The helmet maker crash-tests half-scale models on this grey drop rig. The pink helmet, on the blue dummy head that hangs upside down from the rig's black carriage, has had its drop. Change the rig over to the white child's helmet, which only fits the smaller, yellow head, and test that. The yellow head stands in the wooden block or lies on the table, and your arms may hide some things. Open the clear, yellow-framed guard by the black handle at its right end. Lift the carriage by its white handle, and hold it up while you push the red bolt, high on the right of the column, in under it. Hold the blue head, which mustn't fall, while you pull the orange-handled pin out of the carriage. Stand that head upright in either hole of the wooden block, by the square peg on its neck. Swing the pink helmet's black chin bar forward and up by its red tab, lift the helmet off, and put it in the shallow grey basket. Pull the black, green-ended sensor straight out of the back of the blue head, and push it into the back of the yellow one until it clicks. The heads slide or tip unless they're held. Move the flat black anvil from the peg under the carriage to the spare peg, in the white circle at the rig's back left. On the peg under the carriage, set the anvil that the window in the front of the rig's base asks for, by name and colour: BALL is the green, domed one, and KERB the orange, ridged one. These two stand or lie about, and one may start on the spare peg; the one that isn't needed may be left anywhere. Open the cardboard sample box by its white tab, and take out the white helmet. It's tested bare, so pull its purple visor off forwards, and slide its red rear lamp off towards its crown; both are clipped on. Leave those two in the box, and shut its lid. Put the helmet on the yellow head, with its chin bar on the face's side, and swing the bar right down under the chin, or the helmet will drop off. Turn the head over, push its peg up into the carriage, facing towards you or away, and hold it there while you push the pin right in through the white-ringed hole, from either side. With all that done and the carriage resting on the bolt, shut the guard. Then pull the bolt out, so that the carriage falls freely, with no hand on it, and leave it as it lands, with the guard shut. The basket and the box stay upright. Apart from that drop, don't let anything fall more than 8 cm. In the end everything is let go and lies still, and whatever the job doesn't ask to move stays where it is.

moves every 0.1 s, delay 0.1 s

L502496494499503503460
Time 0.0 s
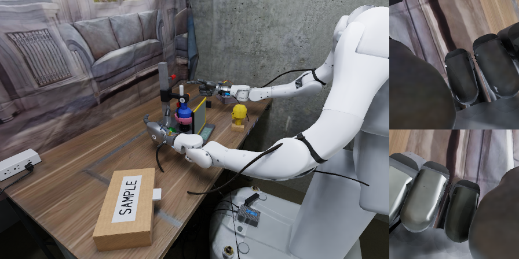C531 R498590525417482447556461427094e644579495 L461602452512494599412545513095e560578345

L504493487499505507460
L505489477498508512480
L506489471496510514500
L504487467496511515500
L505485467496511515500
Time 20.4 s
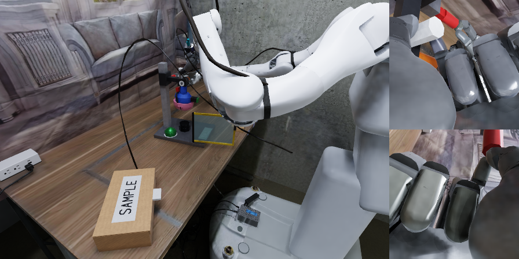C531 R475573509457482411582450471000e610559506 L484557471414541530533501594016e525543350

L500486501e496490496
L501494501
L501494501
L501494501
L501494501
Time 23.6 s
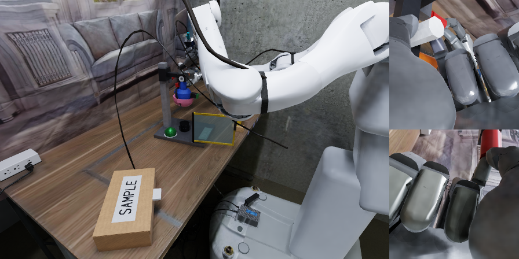C531 R473573504457482411582450471000e610560504 L484555471414541530534501594016e524540350

R498502492 L501496501
R499502495 L501496501
R500501495 L501496501
R500501495 L501496501
R500502495 L501496501
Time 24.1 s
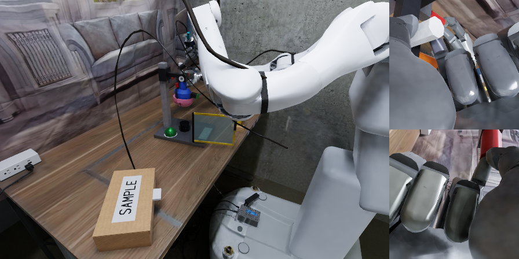C531 R473573503457482412582450470000e611561504 L484555471414541530534501594016e524540350

R499502495 L501496501
R499502495 L501496501
R500502495 L501496501
R500502495 L501496501
R499501495 L501496501
R499501495 L501496501
R500502495 L501496501
R500502495 L501496501
R500502495 L501496501
R505501504500499500540 L501501501
R510501514500499501540 L501506501
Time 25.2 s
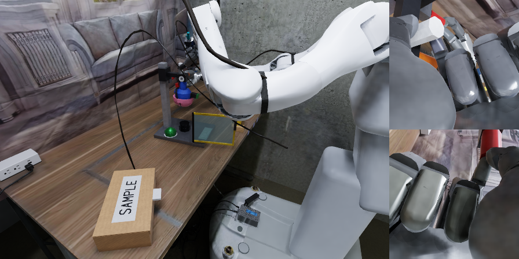C531 R473573503457482411582450471013e612561504 L484555471414541530534501594016e524540350

R522499510504498506526 L501510501
R532497505507498510505 L501511501
R528500500505498508500 L501507501
R527502492506496508500 L501505501e500498495
R531500488508495511500 L501504501e500497496
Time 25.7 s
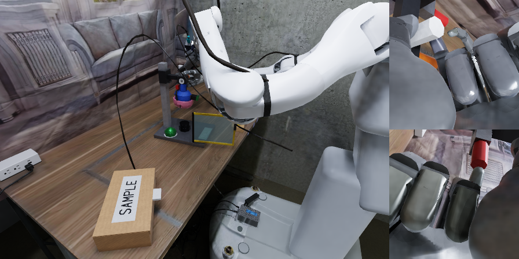C531 R485572503465485408589464472038e618564506 L484558471414540531534500594016e525541349

R523501493506497508500 L501505501
R520504491505497508500 L501505501
R521501487506496510500 L501505501
R517503490505497508500 L501505501
R513504491505498507500 L501504501
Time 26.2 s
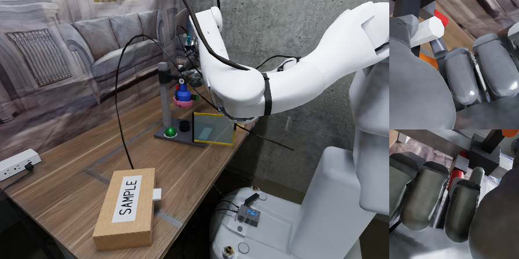C531 R496572497473491404595482475038e621567504 L484558471414540531534500594016e524541348

R511502492504498507500 L501505501
R510502492503498506500 L501505501
R508502494503499505500 L501504501
R506501496503499504500 L501504501
R506501497502499503500 L501505501
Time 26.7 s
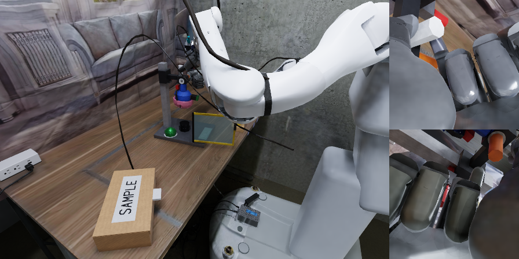C531 R501573493477495403597493478038e619567502 L484558471414540531534500594016e524541348

R505500497502499503500 L501505501
R505499496502499504500 L501504501
R505500496502499504500 L501504501
R503500498501500503500 L501505501
L501505501
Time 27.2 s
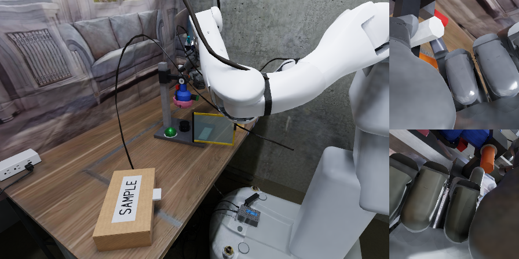C531 R503574491480497402598499480038e618568501 L484558471414540531534500594016e524541348

R500499502 L501505501
R500499502 L501504501
R500498501 L501504501
R500498501 L501505501
R500498502 L501505501
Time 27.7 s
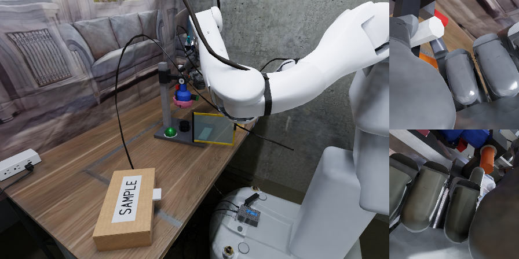C531 R503573491480497402598499480038e618568501 L484558471414540531534500594016e524541348

R500499502 L501504501
L501504501
L501505501
L501505501
L501505501
L501504501
L501504501
L501505501
L501505501500500499532
L501504501500500499532
L501505501500501499523
L500506499
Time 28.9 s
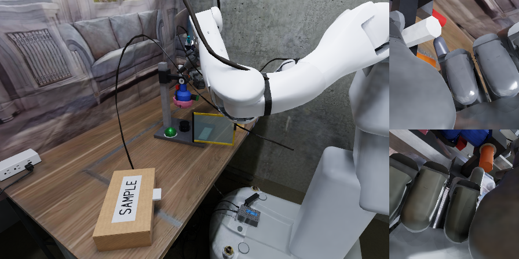C531 R503573491479496402598500479038e618568501 L485557472414540532535499594041e524541348

L499506498
L498506498
L498506498
L499506498
L499505498
L509501494
L519496491
L524496481500500503500
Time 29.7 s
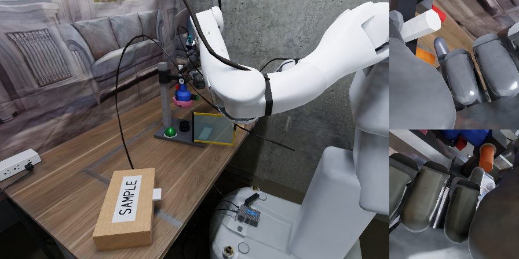C531 R503573491479496402598500479038e618568501 L489556470414541532535499594041e526541345

L522500473502501506500
L517504475501501505500
L513509475500500505500
L510510475501500506500
L509513476500501505500
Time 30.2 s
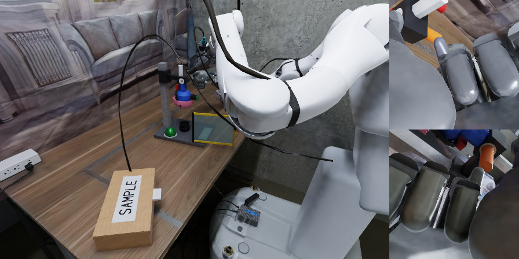C531 R503573491479496402598500479038e618568501 L496556459411530534536499593041e532541332

L508513480500501504500
L505510485
L505510488499500502500
L503508489
L503507490499500501500
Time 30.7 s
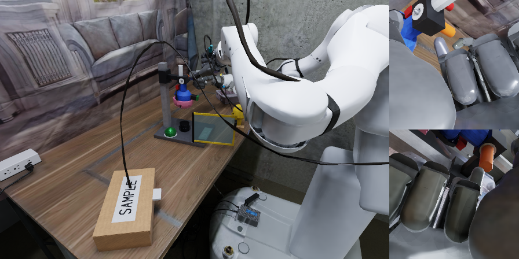C531 R503573491479496402598500479038e618568501 L499559452410525536537501593041e539539321

L502506491500500501500
L502506492500500502500e510507493
L502508491e510511495
L504508492
L502505494
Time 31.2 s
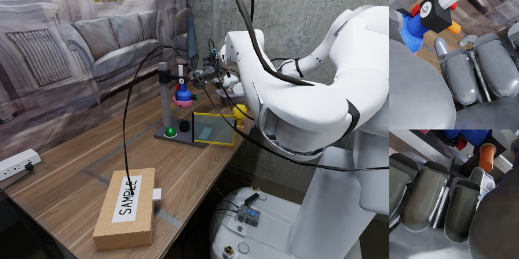C531 R503573491479496402598500479038e618568501 L500560449409522536537501593041e543539317

L500504497
L499503498
L500503499
L499503499
L499503499
L500504498
L500505498
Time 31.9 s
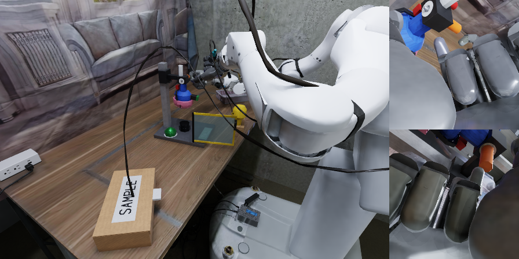C531 R503573491479496402598500479038e618568501 L500560449409522536537501593041e543539316

L500504498
L499503499
L499503499
L499504498
L499504498
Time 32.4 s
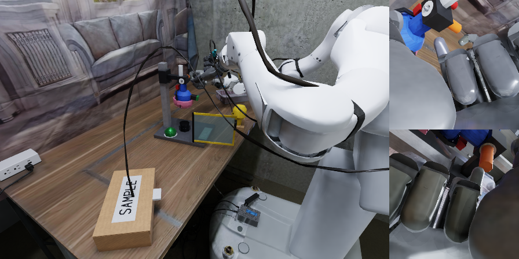C531 R503573491479496402598500479038e618568501 L500560449409522536537501593041e543540317

L499504498
L499504498
L499503498
R489495498501504500500 L497510507499499501500
R477489496503509500500 L494517516
R476489487503507500500 L495525524500499499500
R480492479502505500500 L494527527500498498500
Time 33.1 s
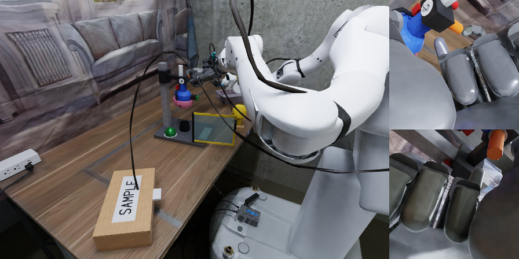C531 R496570491470499405595501470038e620569502 L498564454408520535536501593041e541545322

R484496480501503499500 L496526524
R491498480 L494525523499499499500
R494500482 L491523522
R495501482 L493523519499499498500
R497502488 L496515510
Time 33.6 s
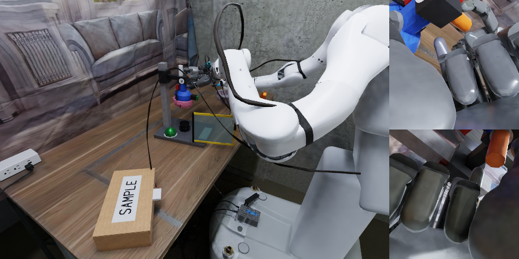C531 R490568483467500406594500467038e621570500 L495573466408520533534501594041e538554333

R499502494 L493511506
R500502497 L488509505
R500502497 L487509505
R500502497 L491508503
R499502498 L493507502
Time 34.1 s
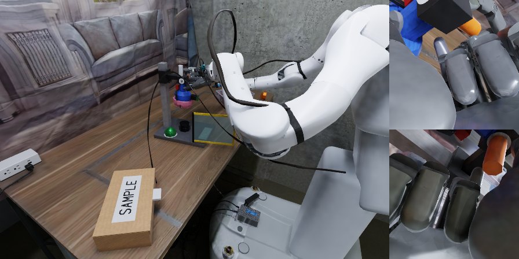C531 R490568482467500406594501467038e621570500 L491575469408521533534500594041e537555337

R499502498 L493507501
R500501498 L492506501
R500501498 L492506502
L492506502
L495506501
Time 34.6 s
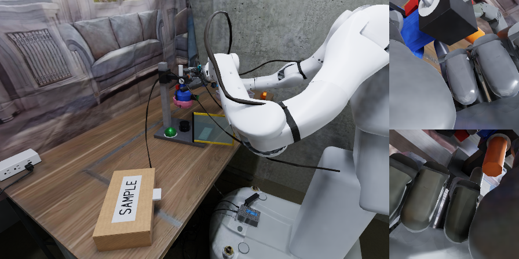C531 R490568482467500406594500467038e621570500 L487576470408521533534500594041e536555339

L497506499
L499505499
L499505499
L499505499
L500506498
L500506498
L500506499
L500506498
L500506498
L500505498
L500505498
L500505498
L500506498
R500500500500501500461 L500506498499499500460
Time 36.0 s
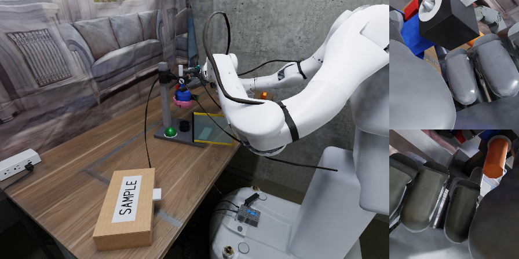C531 R490568482467500406594500467038e621570500 L487576470408521533534500594041e536555339

R500500500500501500461 L500505499499499500460
R501500500500500500488 L501503500500500500474
R501500500500499500488 L501503500500500500474
R501500500500500500488 L501504499500500500474
L500504499
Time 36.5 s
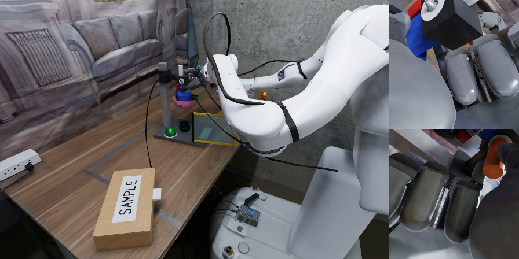C531 R490569482467500406594500467015e621571500 L486577470408520532533500594029e536555339

L500504499
L501503499
L501503499
L501504499
L500503499
L500503499
L500504499
L501504499
L501503499
L500503499
L500504499
L500504499
R500500501 L501502499
R500500502 L501500499
R502500508
R504500513
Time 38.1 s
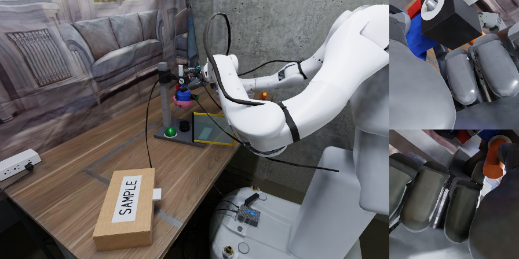C531 R490569482467500406594500467015e622570500 L486576470408520533533500594029e536555339

R505500517
R505500518
R503499515
R502499513
R501499511
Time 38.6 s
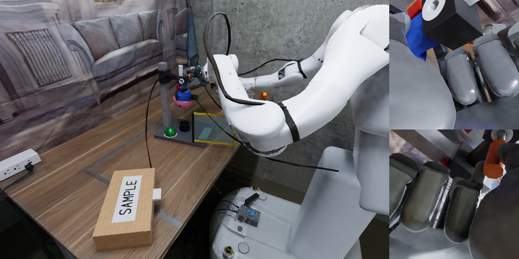C531 R493569488467500406594500467015e622569502 L486577470408521532533501594029e536555339

R501499510
R501499510
R500498509
R500498508
R500497509
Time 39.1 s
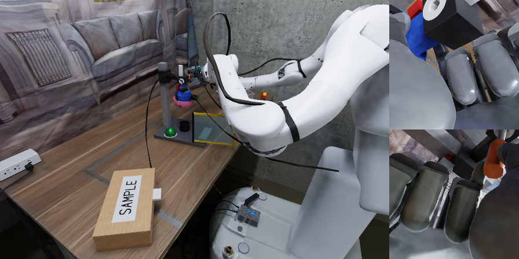C531 R494569491467501406594500467015e622569502 L486577470408521532533501594029e536555339

R499497507
R498496505
R498496503
R498496503
R497497503
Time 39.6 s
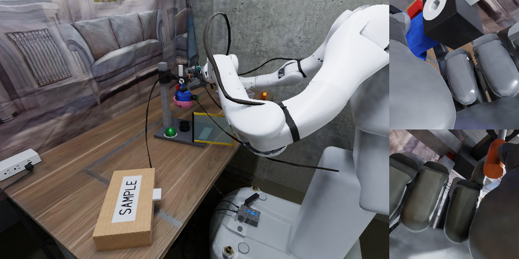C531 R495569492467501405595500467015e622569503 L486577470408521532533501594029e536555339

R497497504
R497497504
R498497503
R498497502
R498497502
R498497502
R498497502
R498497502
R498497502
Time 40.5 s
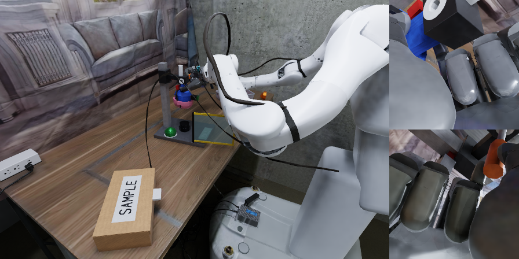C531 R495569493467500406594500467015e622569503 L486577470408521532533501594029e536555339

R498498501
R499498501
hold
hold
hold
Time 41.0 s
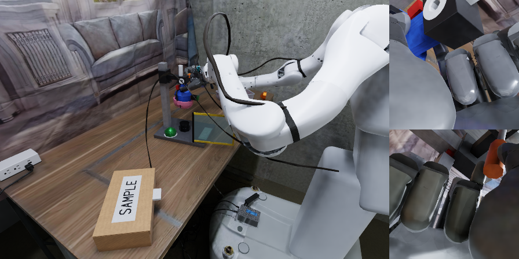C531 R494569493467500406594500467015e622568503 L486577470408521532533501594029e537556339

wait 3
L500508500
L500514500
L500518499
L499513499
R499500499 L499511499
L498509499
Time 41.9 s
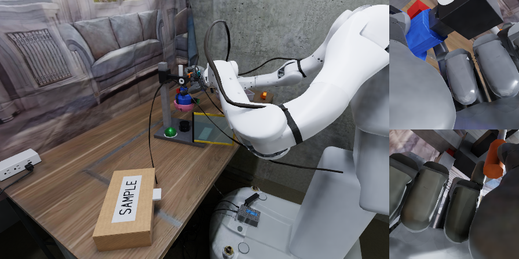C531 R494569493466500406594500466015e622568503 L487582470408521533534500594029e538557338

R499500498 L497509499
R499501498 L496508499
R499501497 L496508499
R499501496 L497508499
R499501497 L497506499
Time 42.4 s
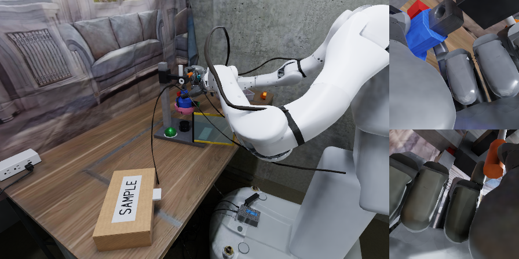C531 R494568493466500406594500466015e622568503 L487586470408521533534501594029e539558338

R499501497 L497503499
R499501497 L496500499
R500501497 L496499499
R500502496 L496499499
R500502496 L496499499
R500502497 L496499499
R500502497 L497499499
R500502497 L497499499
R500501497 L497499500
R500501497 L497499500
R500501497 L497499499
R500501497 L497499499
R500501497 L497499499
R500501498 L497499499
R500501498 L497499499
L497499499
L497499499
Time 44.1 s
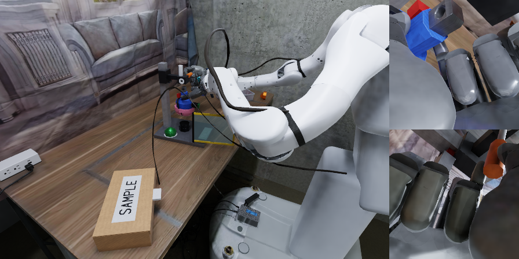C531 R494569493466500406594500466015e621568503 L487587470408521533534501594029e539558338

L498499500
hold
R501500499
R502501499
R501501497
R500502496
R499501494
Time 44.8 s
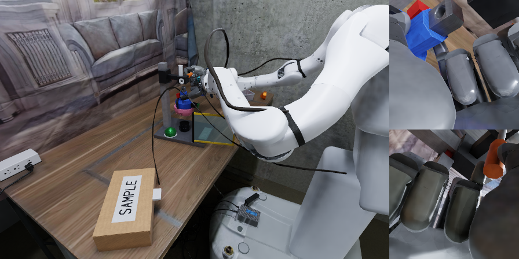C531 R494568491466500406594500466015e622569502 L487587470408521532533501594029e539558338

R499502493
R497502489
R495501486
R495500484
R496500487
